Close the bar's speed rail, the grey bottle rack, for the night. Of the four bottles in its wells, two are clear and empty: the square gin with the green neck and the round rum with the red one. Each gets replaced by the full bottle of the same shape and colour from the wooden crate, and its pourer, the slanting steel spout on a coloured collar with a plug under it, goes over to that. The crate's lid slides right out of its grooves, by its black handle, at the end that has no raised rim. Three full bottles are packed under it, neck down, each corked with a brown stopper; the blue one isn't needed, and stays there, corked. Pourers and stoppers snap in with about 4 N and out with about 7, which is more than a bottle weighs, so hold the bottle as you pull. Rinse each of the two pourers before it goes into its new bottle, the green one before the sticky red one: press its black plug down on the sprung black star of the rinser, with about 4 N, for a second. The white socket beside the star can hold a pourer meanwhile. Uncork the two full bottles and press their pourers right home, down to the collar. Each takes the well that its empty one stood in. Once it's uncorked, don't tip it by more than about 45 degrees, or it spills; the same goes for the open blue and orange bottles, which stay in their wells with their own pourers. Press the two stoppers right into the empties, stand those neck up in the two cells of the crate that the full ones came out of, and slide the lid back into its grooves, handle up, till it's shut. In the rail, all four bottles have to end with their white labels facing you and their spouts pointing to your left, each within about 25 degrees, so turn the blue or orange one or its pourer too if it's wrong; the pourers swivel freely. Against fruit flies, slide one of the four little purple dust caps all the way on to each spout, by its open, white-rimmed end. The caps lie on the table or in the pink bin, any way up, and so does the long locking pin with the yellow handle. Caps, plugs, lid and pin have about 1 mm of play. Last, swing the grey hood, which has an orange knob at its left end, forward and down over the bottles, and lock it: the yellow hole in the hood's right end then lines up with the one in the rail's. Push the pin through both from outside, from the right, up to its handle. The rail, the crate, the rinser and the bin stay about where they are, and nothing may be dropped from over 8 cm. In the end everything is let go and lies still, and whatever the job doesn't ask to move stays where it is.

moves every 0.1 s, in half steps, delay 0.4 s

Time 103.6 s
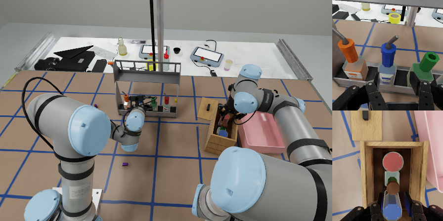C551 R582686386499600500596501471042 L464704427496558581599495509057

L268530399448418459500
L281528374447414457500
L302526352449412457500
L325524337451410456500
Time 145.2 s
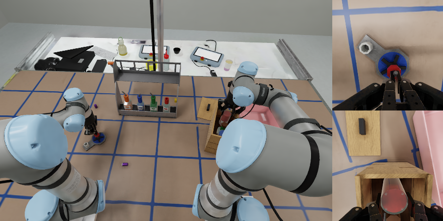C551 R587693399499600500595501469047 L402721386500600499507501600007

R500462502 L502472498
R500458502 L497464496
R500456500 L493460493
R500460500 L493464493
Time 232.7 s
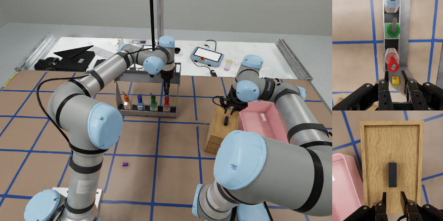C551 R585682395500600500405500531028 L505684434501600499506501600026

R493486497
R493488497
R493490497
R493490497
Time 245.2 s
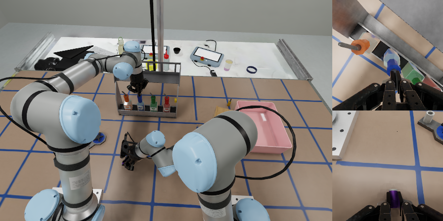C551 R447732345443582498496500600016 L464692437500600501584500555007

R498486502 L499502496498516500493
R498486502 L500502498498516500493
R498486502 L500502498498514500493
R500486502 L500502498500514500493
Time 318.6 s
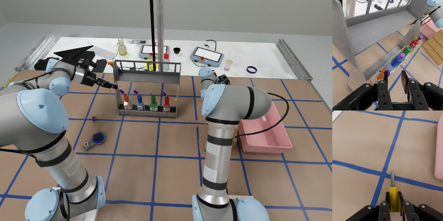C551 R604727465556582514525500403018 L432675436576560523554460426028

L491526498493496507500
L482556493488490514500
L469590487480482522500
L454622482473472529500
L437648477468460536500
L420666474467450543500
L405674471466438549500
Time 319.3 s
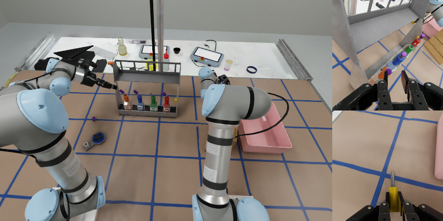C551 R604727465556582514525500403018 L431677435574563524557460428028

L390674467469428551500
L379664463475420551500
L373648461481414550500
L370628457489410549500
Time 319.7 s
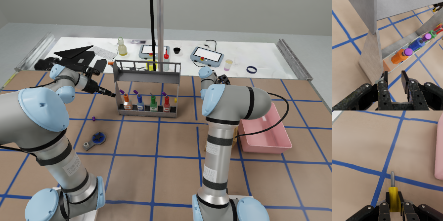C551 R604727465556582514525500403018 L426691434563573525569461440028

L371606453494408546500
L377582452501410540500
L387562450507416535500
L400542453510426531500
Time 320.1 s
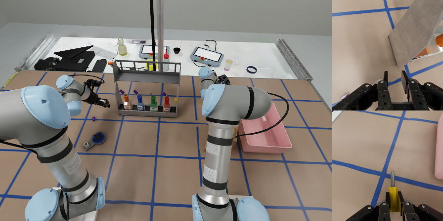C551 R604727465556582514525500403018 L413711430537588530591472468028

L419528458511440524500
L441518466509456517500
L463512476506470511500
L479508486503482506500
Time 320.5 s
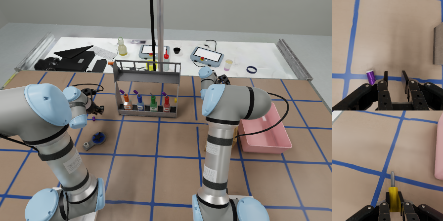C551 R604727465556582514525500403018 L397724425507593537599490505028

L490506492501490504500
L495504495
L497504496
L499504496
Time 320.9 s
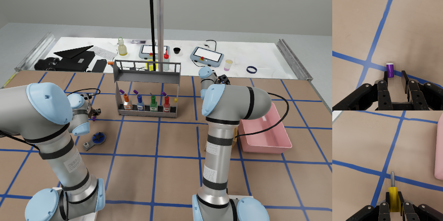C551 R604727465556582514525500403018 L388727420489591541596499529028

L500504498
L500504498
hold
hold
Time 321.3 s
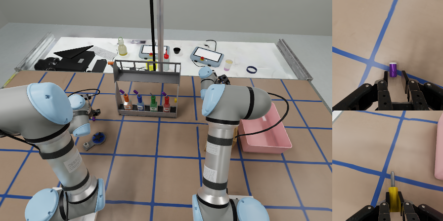C551 R604727465556582514525500403018 L387727420486590541595500532028

hold
hold
hold
L499508504
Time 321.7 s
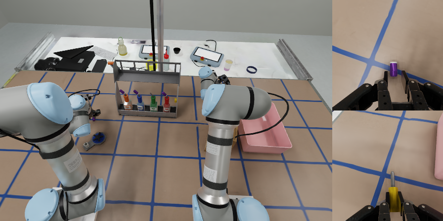C551 R604727465556582514525500403018 L387727419486590540595500532028

L498516509
L496526513500498500500
L495530515
L493532518
L493532518
L495526515
L496520511
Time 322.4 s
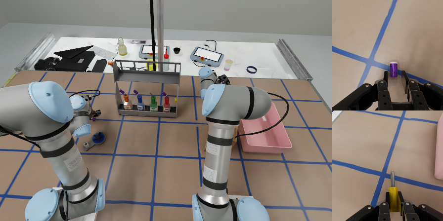C551 R604727465556582514525500403018 L387729420486591540595500532028

L498516509
L497510507
L499508506
L499506504
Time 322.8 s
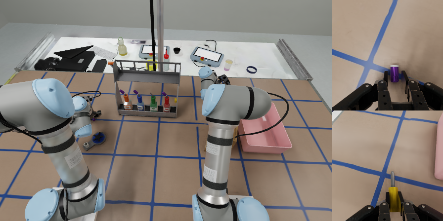C551 R604727465556582514525500403018 L386733422486591540594500533028

L499504504
L499502504
hold
L498500502500498500472
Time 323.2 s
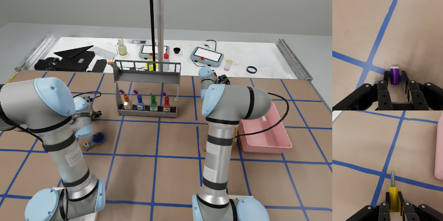C551 R604727465556582514525500403018 L386735422486591540594500533028

L498500502500498500472
L500500502500498500472
hold
L500490500500500500482
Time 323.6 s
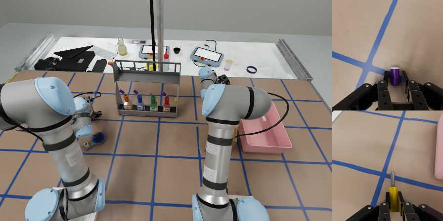C551 R604727465556582514525500403018 L386735422486591540594500533028

L500480500500500500484
L500470500500500500484
L500460500500500500484
L500458500
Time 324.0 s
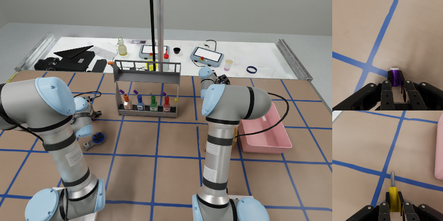C551 R604727465556582514525500403018 L385735423485591540594500534016

L500456500
L500466500
L500476500
L500484500
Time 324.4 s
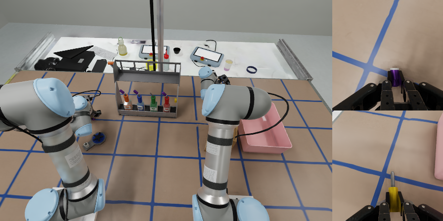C551 R604727465556582514525500403018 L386733423485591539594500534016

L500490500
L500494500
hold
hold
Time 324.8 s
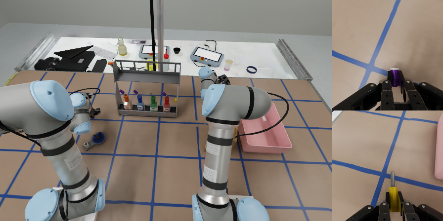C551 R604727465556582514525500403018 L386729423485591539594500534016

hold
hold
hold
hold
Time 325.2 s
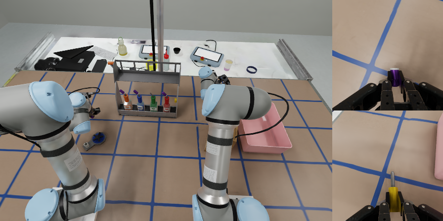C551 R604727465556582514525500403018 L386727423485591540594500534016

hold
hold
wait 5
L505498503500504502490
L518490509495514507490
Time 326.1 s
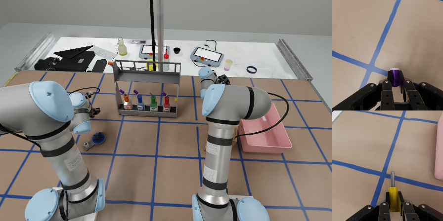C551 R604727465556582514525500403018 L386728423485591540594500534016

L539478515488530514490
L566460524480550524490
L593440530474570533490
L620418531467588541490
L643396524462602548490
L661374515459612552490
L671356501457618555490
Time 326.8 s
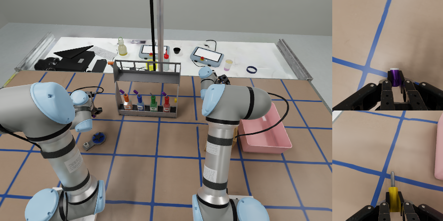C551 R604727465556582514525500403018 L388727424485591538596505526016

L674342486455622555490
L669336471457620555490
L657336461459612552490
L638346454464600547490
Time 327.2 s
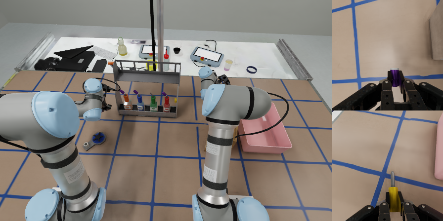C551 R604727465556582514525500403018 L406716427481594529595525481016

L614366456470584538490
L583398464479562528490
L553430476487540519490
L530458484492524512490
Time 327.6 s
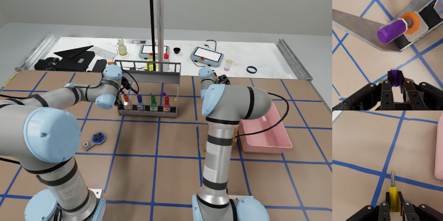C551 R604727465556582514525500403018 L424700425474594524571535439016

L517474493497512507490
L508484497498506502490
L504490499
L502492500
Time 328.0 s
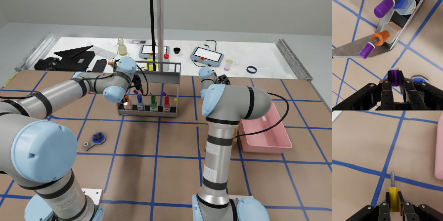C551 R604727465556582514525500403018 L436685420467592522541535416016

L502494500
L502496500
hold
hold
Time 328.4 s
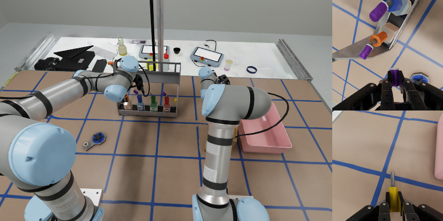C551 R604727465556582514525500403018 L438683419466591522536534413016

hold
L514500512497506505490
L554496537490526514490
L608494565480552526490
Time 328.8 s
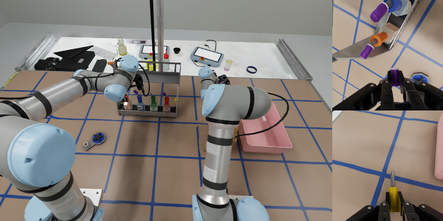C551 R604727465556582514525500403018 L438682419466591523536534413016

L665496589470578538490
L709500595464594547490
L722508587464596549490
L693512564469580542490
L638512542479556530490
L586512523487534519490
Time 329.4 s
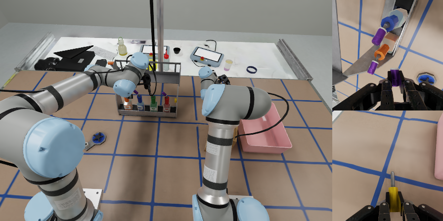C551 R604727465556582514525500403018 L446681424464590523522532408016

L545508510492518512490
L521508504497508505490
L509506502
L502506502
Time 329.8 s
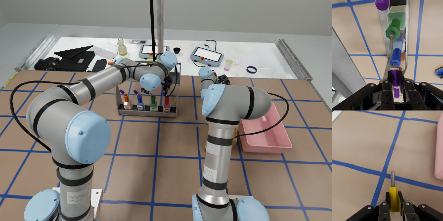C551 R604727465556582514525500403018 L473681435456586526479518404016

L500504502
hold
hold
hold
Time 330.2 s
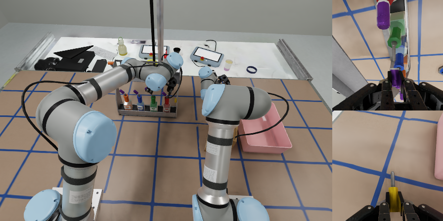C551 R604727465556582514525500403018 L477681436455585527473516405016

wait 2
L504504499
L508508499
L512510500498502500490
L512510500
L514510499
L512512498
L512514498
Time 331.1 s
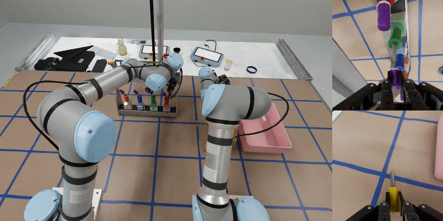C551 R604727465556582514525500403018 L477682436454585527473516405016

L510512498
L508512499
L508512499
L506512499
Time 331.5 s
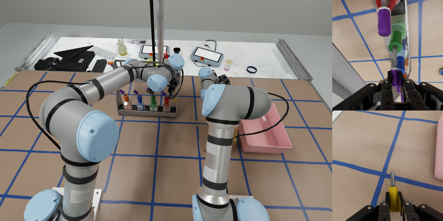C551 R604727465556582514525500403018 L478683436454585527473515405016

L506512499
L504512499
L504512497
L504510497
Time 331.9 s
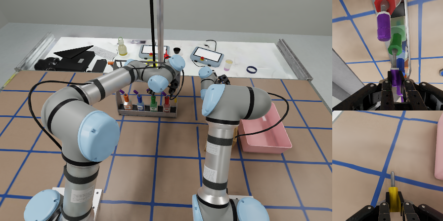C551 R604727465556582514525500403018 L479685436454585527472515405016

L504510497
L506510497
L506510497
L506510497
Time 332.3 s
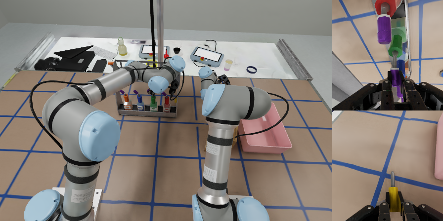C551 R604727465556582514525500403018 L479686436455585527472515405016

L506510497
L506508497
L506508497
L506510499
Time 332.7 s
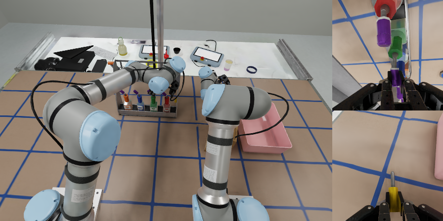C551 R604727465556582514525500403018 L480687436455585527472515405016

L506508499
L506508499
L504504499
L504502499
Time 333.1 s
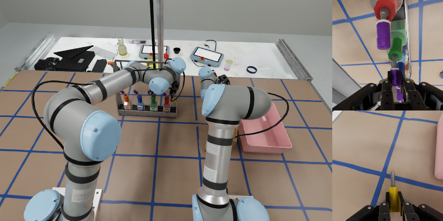C551 R604727465556582514525500403018 L480688436455585527472515405016

hold
hold
hold
hold
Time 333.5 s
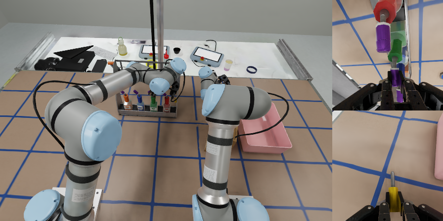C551 R604727465556582514525500403018 L481688436454585527472515405016

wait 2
L500502498500500500514
L500500498500500500512
L500500498500500500512
L500500498500500500512
L502490498500500500510
L504478497
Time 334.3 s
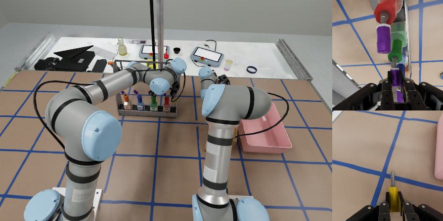C551 R604727465556582514525500403018 L481688436455585527472515405016

L505468495
L508458497
L509452496
L509450496
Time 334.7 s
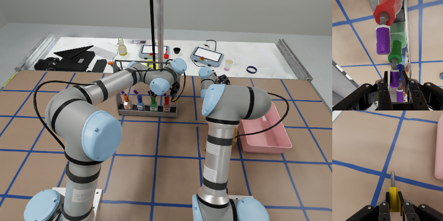C551 R604727465556582514525500403018 L481689436455585526472515405028

L508448497
L506448497
L504448497
L502446500
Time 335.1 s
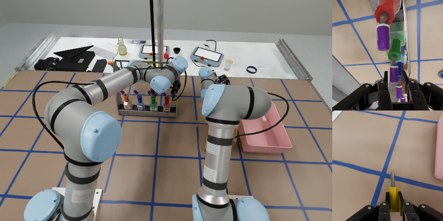C551 R604727465556582514525500403018 L482686435454585526472514405028

L500458500
L500468500
L500478500
L500486500
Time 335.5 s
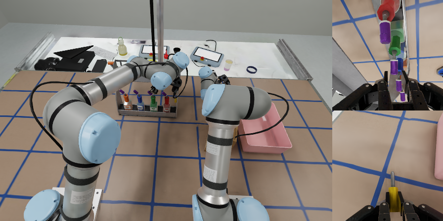C551 R604727465556582514525500403018 L483681434454585526472514405028

L498488502
L498490502
L498492502
L498494502
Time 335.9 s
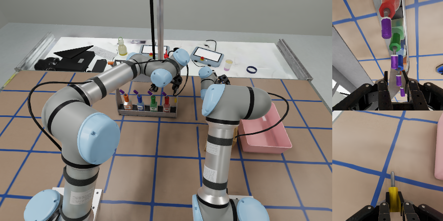C551 R604727465556582514525500403018 L483677434454585526472514405028

hold
hold
hold
hold
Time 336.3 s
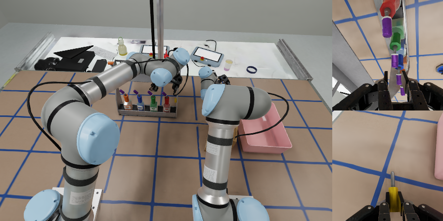C551 R604727465556582514525500403018 L483676434455585526472515405028

hold
L496504501498500498500
L485508509491498494500
L471512518483496487500
L451516531472494479500
L431518543462492470500
L412518553454490460500
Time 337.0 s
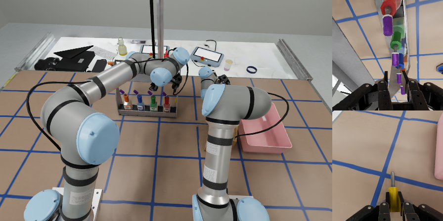C551 R604727465556582514525500403018 L483675435455585527472515405028

L397512560450490448500
L386500566450488438500
L379484571452488428500
L372464577456486419500
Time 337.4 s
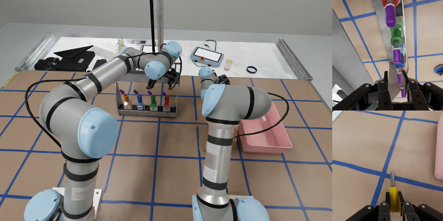C551 R604727465556582514525500403018 L477676438461591517475507403028

L367444584466484413500
L362422589475482409500
L358406591485480407500
L356392592495478409500
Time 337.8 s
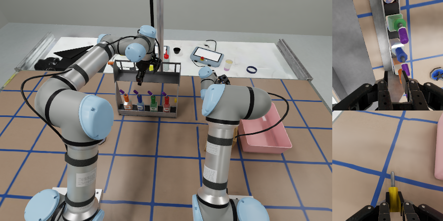C551 R604727465556582514525500403018 L466677445480598498479494402028

L358386589505476416500
L363384584510476423500
L374392576514478434500
L392408563514480446500
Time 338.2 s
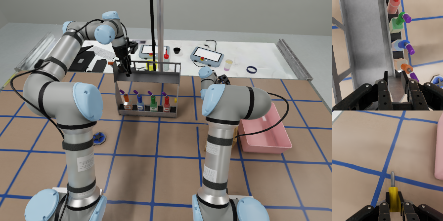C551 R604727465556582514525500403018 L448668456521596483482487402028

L417432546511484461500
L447456530508490476500
L469476518503494485500
L485490509503498493500
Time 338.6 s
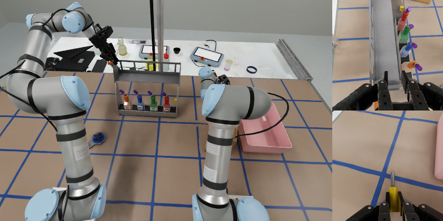C551 R604727465556582514525500403018 L431654466553584489489494401028

L493498505
L496502503
hold
hold
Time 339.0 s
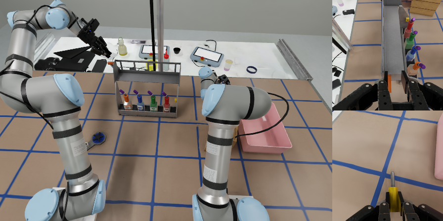C551 R604727465556582514525500403018 L423647470563577496493500400028

hold
hold
hold
hold
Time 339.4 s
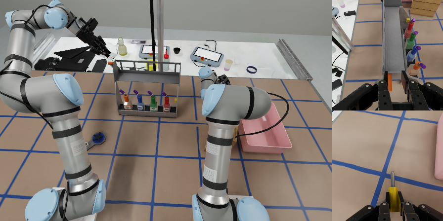C551 R604727465556582514525500403018 L423647471564577496494500400028

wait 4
L496510503500500500508
L491520506500500500508
L489520506500500500508
L485526509500500500508
L482530512
L485526509
L483528509
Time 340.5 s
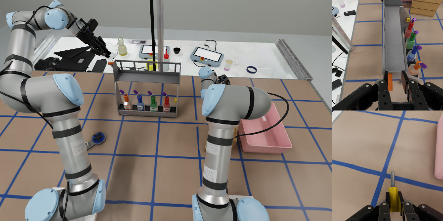C551 R604727465556582514525500403018 L422648471564577496494500400030

L483530509
L485528509
L487530508
L491530508
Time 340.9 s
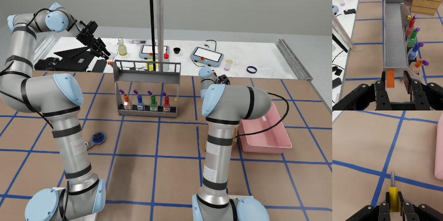C551 R604727465556582514525500403018 L421651472564577496494500400036

L493528505
L495524505
L498522502
L504520501
